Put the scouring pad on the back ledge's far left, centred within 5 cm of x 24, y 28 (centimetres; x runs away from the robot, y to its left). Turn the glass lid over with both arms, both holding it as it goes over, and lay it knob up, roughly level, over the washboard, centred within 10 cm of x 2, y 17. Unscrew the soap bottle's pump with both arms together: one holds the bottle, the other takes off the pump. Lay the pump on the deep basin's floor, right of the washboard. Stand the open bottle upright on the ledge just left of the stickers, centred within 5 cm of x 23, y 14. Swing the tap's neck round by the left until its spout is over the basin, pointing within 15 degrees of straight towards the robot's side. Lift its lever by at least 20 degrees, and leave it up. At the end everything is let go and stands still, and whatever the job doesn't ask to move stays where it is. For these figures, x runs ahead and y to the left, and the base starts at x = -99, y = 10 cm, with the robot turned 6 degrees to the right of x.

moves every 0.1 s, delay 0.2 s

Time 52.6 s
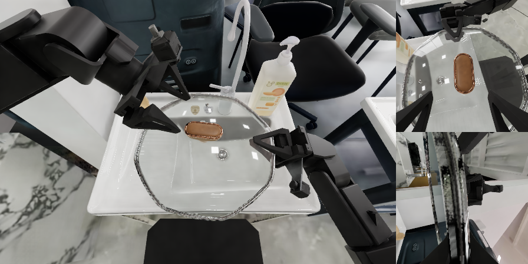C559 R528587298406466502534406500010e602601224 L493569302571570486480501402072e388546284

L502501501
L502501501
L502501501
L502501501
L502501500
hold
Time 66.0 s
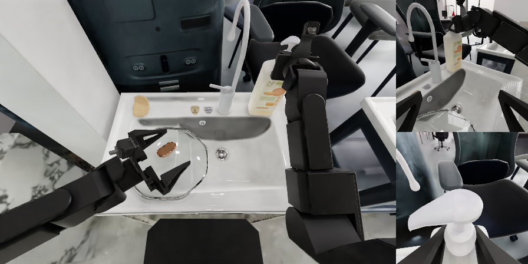C559 R564588370511532594599500488035e572608257 L488596300581508558559499419099e382574239

R498434489511499499490
R498435477513497499490
R497443468513495499490
R498456473511496500490
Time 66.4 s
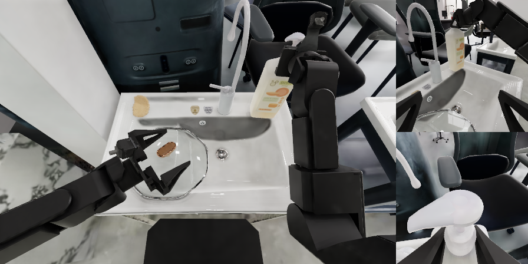C559 R565581366511536593599500488035e573607257 L488596300581508558559499419099e382574239

R495468471508495500490
R491470467508493500490
R493467466510494500490
R486467470510493500490
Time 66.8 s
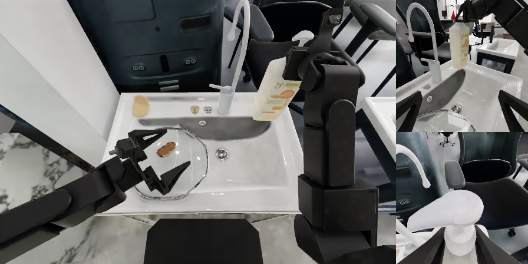C559 R563578357505535593600500495035e576608252 L488596300581508558559499419099e382574239

R477468472509491500490
R474469473509490500490
R469471475509489501490
R466473477509489501490
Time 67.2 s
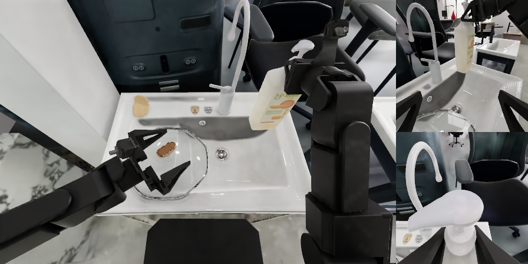C559 R558577346496535594600500504035e578610243 L488596300581508558559499419099e382574239

R463473477509488501490
R474473483508492502490
R474472483508492502490
R470472481509490502490
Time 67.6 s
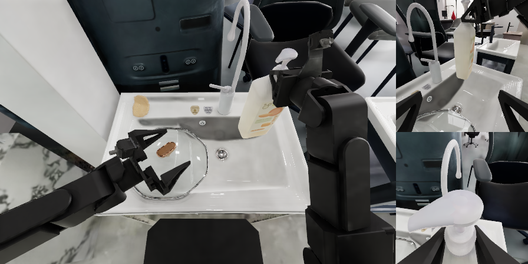C559 R546577339483534592598500518035e578610239 L488596300581508558559499419099e382574239

R461473476508488503490
R470475481507491503490
R473473482508492504490
R470472480509490504490
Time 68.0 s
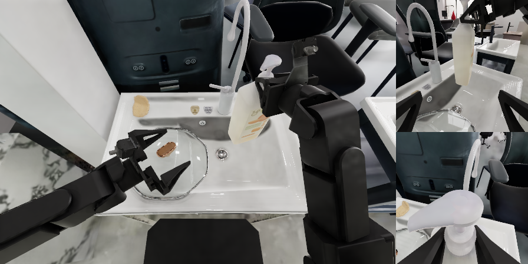C559 R535578333471535589595499531035e578611237 L488596300581508558559499419099e382574239

R463473476508488504490
R469473481507491504490
R475472484507493505490
R478471485508494505490
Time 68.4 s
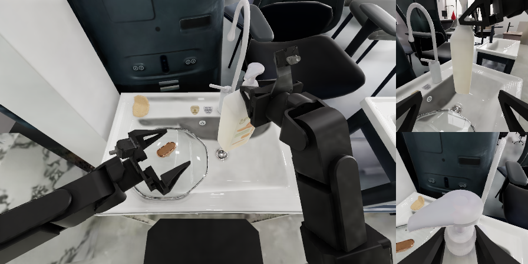C559 R527578328462535586591499541035e577611235 L488596300581508558559499419099e382574239

R477472484508493505490
R477473484508493505490
R482472487508495505490
R486471489507496505490
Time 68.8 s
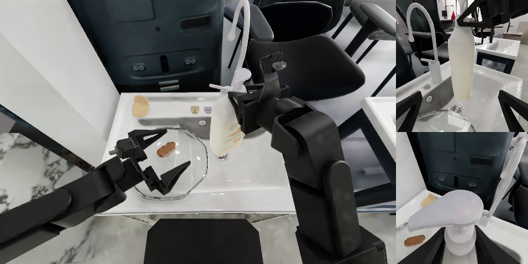C559 R520578325456535583588499547035e575611235 L488596300581508558559499419099e382574239

R487471490507497505490
R487471490508496505490
R487471490508496505490
R488472490507497505490
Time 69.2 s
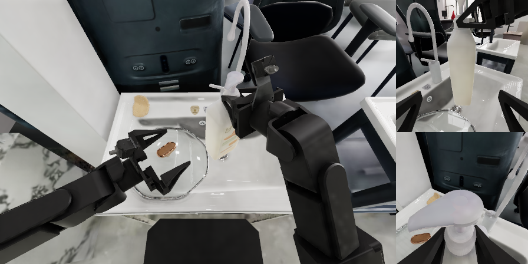C559 R516578323453535581586499551035e575612235 L488596300581508558559499419099e382574239

R488472490507497505490
R490471491507497506490
R493471493507498506490
R495471494508499505490
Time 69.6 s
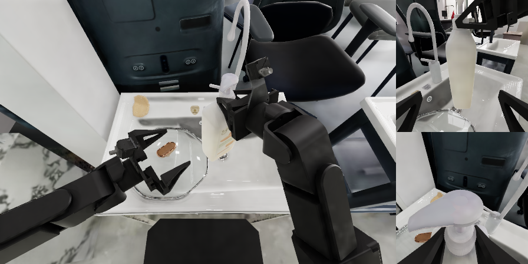C559 R514578321450535579585499553035e574612235 L488596300581508558559499419099e382574239

R495471494508499505490
R495472494507499505490
R495472494507499505490
R496477496506499504490
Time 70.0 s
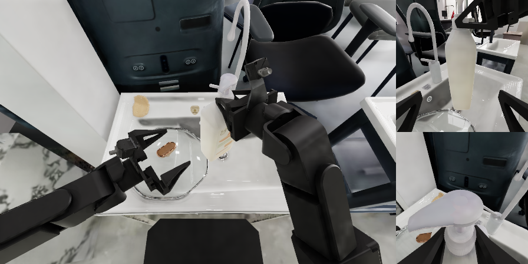C559 R513577321449534579584500554035e573612235 L488596300581508558559499419099e382574239

R498486498504500502490
R500494500
R499495501
R499496501
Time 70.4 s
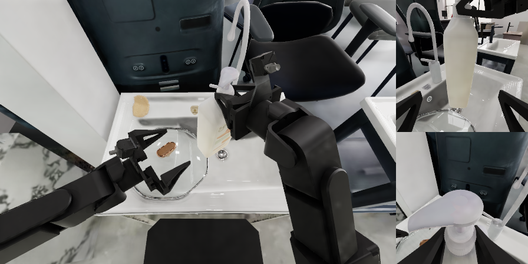C559 R512572320448529581584500554035e572612235 L488596300581508558559499419099e382574239

R499496501
R500498500
hold
hold
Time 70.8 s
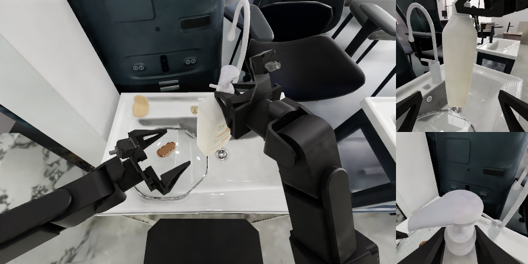C559 R512571320448528581584500554035e572612235 L488596300581508558559499419099e383575239

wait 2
L512500509502499500500
L523501519503498500500
L529499524503498499500
L527503524502499501500
L526506523502499502500
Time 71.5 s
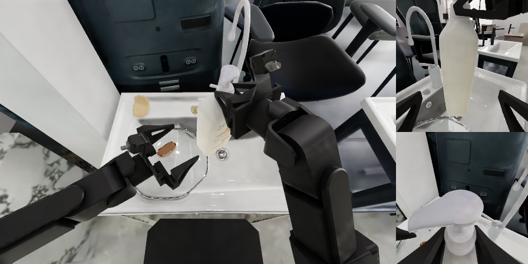C559 R512571320448527581584500554035e572612235 L496595306580505560560501420099e388581242

L526506524
L515505514
L511505512
L511506511
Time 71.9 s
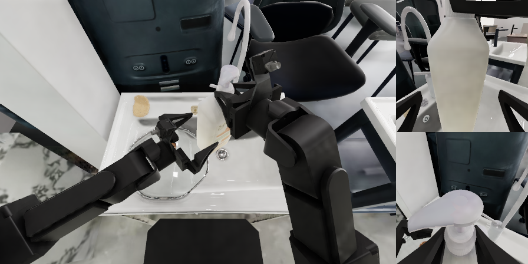C559 R512571320448527581584500554035e572612235 L504596312580504560560502420099e397589249

L514504513
L513502510
L509504509
L506504508
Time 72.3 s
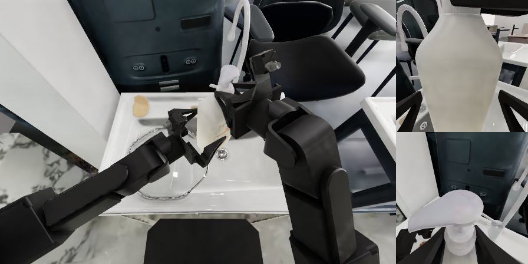C559 R512571320448527581584500554035e572612235 L509596316579504561561502420099e402592252

L506504506
L506504506e507504502
L506504506
L505502507
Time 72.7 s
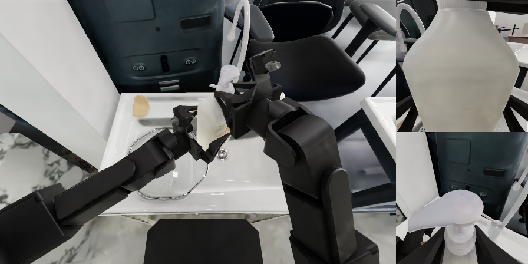C559 R512571320448527581584500554035e572612235 L512597319580505560560503420099e405593255

L502502507
L500501506501499502460
L499500505501499501460
L499501503501499501460
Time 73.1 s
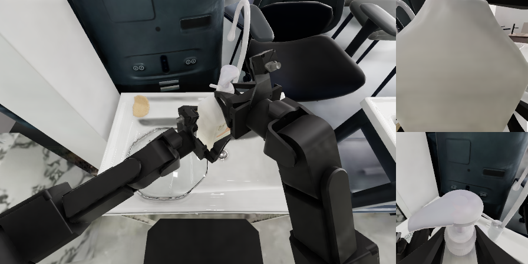C559 R512571320448527581584500554035e572612235 L514597320580505560560503420086e407594255

L500501502501500501460
L500501501500500501460
L500502501500500501460
L500500502500500500460
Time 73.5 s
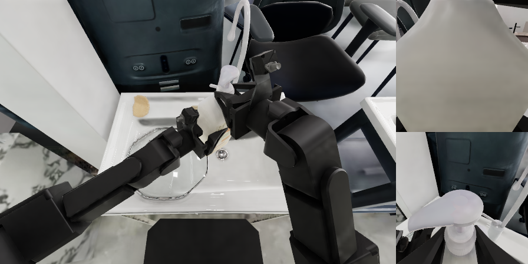C559 R512571320448527581584500554035e572612235 L514598320579505561561503421061e407595255

hold
hold
hold
hold
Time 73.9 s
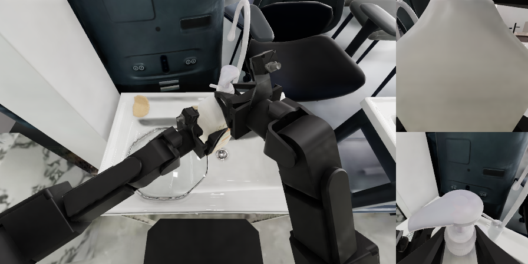C559 R512571320448527581584500554035e572612235 L514598320579505561561503421061e407594256

hold
R500499500500496500490 L500500500500503501490
R499499500500493500490 L500500500500506501490
R498499500500488499490 L498500501500509501490
R495500499500484499490 L496501500500512501490
R496501500501484498490 L496502500500513502490
R498502501500485498490 L497503501500513502490
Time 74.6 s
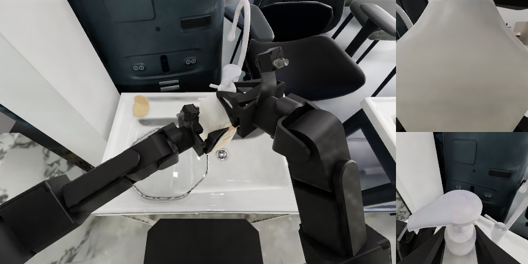C559 R513571320439527575578500563035e579610238 L515597320585505552552503415061e406592259

R499502502500485498490 L498503501499513502490
R500502502500484499490 L497503501499512503490
R500502502500484499490 L497503501500512502490
R500502502500485499490 L497502501499513501490
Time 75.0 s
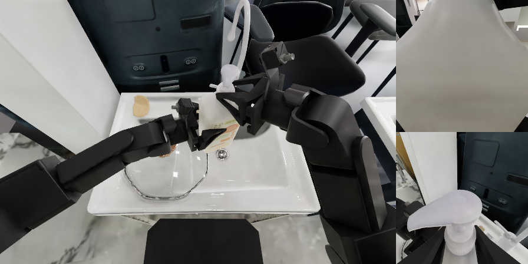C559 R512571319423527557559498581035e592604246 L515597320595506532532504405061e403585268

R500499503499486499490 L497503502499512502490
R500496503499485499490 L497503502500512502490
R500492504499485499490 L497503501499512502490
R501490505499486499490 L498505503499512502490
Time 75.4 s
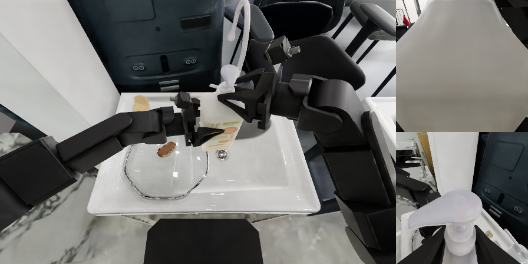C559 R511570318413528541542497591035e599599253 L515597319599506514514505401061e403580274

R502496506499493499490 L500504504499506501490
R506515511495497495490 L504484505502505496490
R509519511493496494490 L510466500504508492490
R510515513494496494490 L511467500504509493490
